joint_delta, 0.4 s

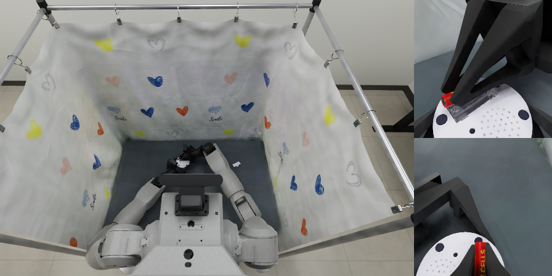R joints -21 -10 32 73 8 -9 67, 564 102 61, -3 87 -49, 100 2 -2, 10. L joints -2 34 -32 -93 27 -2 9, 543 94 33, 75 -62 -24, -63 -78 2, 85. Camera -87 -35 1385, 52 -2 -86, -1 -100 2

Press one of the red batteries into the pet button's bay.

R499501501485502510494490 L500501500498501504500460
